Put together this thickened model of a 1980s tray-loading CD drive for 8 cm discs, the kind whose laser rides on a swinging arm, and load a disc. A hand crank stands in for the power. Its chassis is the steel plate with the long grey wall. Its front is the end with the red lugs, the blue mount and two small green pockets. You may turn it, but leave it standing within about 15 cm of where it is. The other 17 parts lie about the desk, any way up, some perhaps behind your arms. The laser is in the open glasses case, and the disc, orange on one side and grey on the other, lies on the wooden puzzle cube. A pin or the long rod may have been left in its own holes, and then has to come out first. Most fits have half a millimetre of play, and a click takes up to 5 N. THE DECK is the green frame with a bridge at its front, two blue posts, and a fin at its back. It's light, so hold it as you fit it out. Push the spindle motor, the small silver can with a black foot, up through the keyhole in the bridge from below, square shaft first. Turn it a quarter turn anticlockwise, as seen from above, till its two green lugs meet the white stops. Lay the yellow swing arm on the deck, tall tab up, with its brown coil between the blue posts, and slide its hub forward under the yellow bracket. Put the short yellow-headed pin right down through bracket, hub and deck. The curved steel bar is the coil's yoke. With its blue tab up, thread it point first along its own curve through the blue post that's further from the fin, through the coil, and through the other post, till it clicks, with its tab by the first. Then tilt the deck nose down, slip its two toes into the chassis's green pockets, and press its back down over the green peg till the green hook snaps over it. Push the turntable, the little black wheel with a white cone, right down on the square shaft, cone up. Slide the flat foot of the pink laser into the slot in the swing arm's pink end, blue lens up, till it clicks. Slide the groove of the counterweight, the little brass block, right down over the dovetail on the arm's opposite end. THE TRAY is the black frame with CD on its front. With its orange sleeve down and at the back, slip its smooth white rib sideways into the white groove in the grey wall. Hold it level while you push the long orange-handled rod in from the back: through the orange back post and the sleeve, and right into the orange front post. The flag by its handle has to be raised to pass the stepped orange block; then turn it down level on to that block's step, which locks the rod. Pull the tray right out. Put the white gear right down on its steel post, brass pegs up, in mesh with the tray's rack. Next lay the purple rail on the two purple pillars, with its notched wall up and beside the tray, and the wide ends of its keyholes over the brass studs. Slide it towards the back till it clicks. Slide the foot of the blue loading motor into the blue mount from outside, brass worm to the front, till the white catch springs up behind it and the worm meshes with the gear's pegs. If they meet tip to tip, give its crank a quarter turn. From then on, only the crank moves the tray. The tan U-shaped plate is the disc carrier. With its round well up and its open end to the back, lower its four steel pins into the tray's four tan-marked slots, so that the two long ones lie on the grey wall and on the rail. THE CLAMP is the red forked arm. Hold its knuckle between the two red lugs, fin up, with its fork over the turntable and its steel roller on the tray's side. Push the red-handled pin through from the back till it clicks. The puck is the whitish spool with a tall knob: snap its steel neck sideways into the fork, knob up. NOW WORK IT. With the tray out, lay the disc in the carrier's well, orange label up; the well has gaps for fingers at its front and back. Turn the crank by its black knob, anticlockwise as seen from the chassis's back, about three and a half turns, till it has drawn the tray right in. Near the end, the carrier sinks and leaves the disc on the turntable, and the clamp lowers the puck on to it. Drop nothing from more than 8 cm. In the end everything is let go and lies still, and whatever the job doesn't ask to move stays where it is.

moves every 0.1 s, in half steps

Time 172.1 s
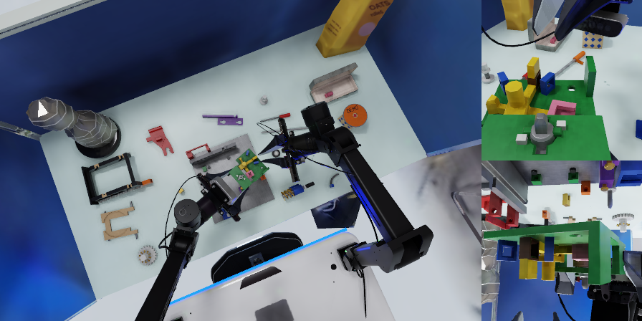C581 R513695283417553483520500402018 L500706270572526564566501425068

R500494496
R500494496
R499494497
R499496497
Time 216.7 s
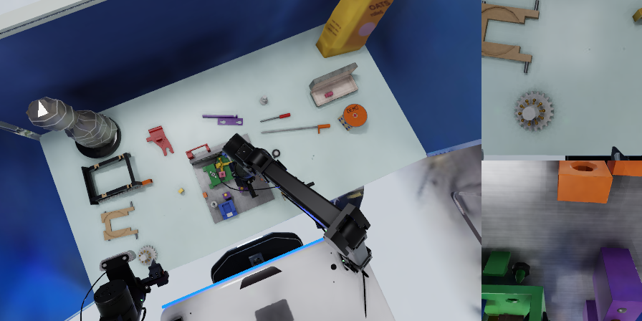C581 R495732274471595490538501407006 L434696212484588544594500535079

R485500494
R485498494499500504494
R487498495
R491498496
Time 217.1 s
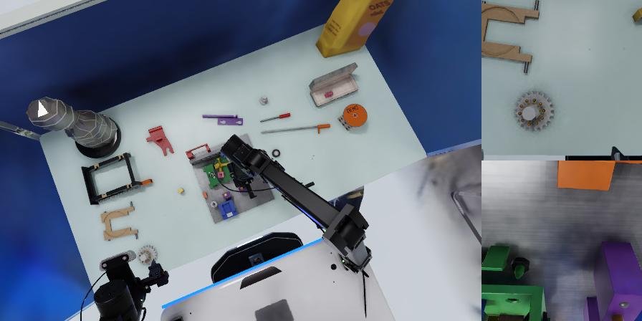C581 R495732273471595490538502407006 L434696212484588544594500535079

R491498496
R491498496
R491498496
R491498496
R491498496
R493498497
R493498497
R493498497
R493498497
R493498497
R493498497
R497496501499500502494
R501494503500502500494
R501494503
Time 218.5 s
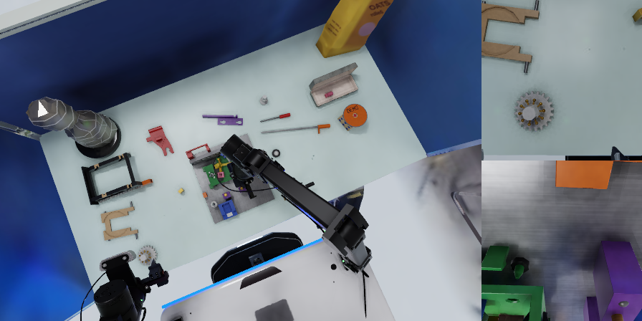C581 R495732273471595490537501407006 L434696212484588544594500535079

R501496503
R501496503
R501496503
R501496503
R501496503
R501496503
R501496503
R501496503
R501496503
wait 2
R505498504
R509498505
R513498505503500499494
R517498507
R518498509505498493494
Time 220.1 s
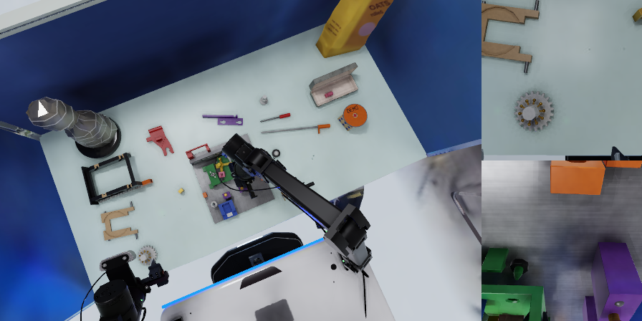C581 R495731274471595489536501407006 L434696212484588544594500535079

R516498508505498491495
R515502506505500491495
R513508505504500491495
R513508505504500491494
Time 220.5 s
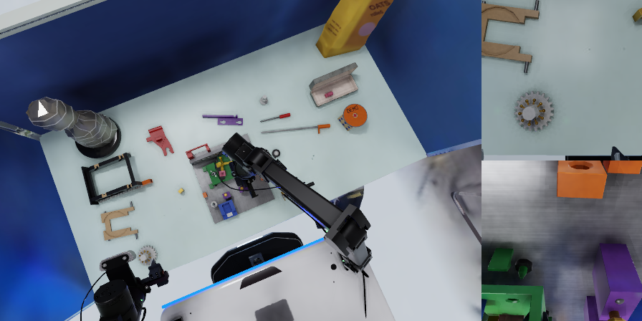C581 R496731274472595490537502407006 L434696212484588544594500535079

R513508505503500493495
R514510503503500493494
R514510503503500493494
R514510503503500493494
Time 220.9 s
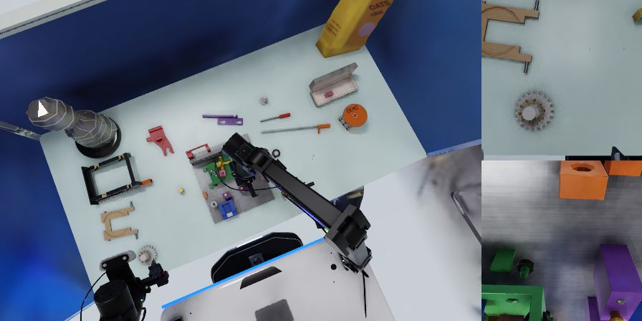C581 R496731275473596491537502407006 L434696212484588544594500535079

R510510502502500494494
R506506500
R504504501
R504504500
R504504500
R504504501
R503502499
R504502501
R504502501
R503502499
R502502501
R502502501
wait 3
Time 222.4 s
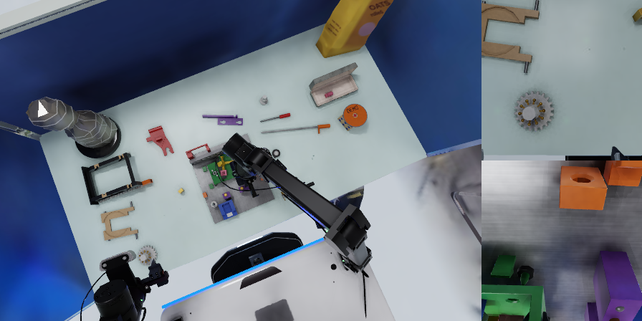C581 R497731275474596492537502407006 L434696212484588544594500535079

hold
R496504499497500501494
R491506496496500505494
R491506495497500507494
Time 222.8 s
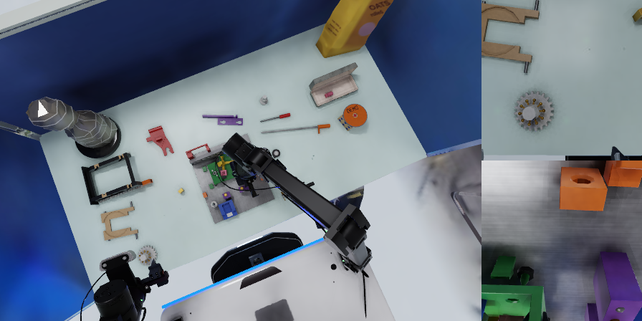C581 R497732275474596492537502407006 L434696212484588544594500535079

R485504494497500507494
R480500492
R478498489
R480496490498498506494
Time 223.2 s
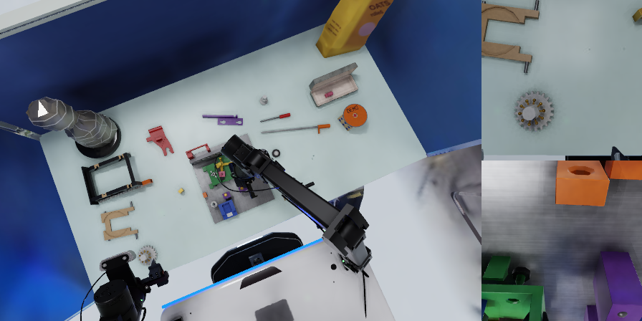C581 R496733274474596491537502407006 L434696212484588544594500535079

R480492492496498509494
R481492493496498509494
R481492493496498509494
R481492493496498509494
R481492493496498509494
R481492493496498509494
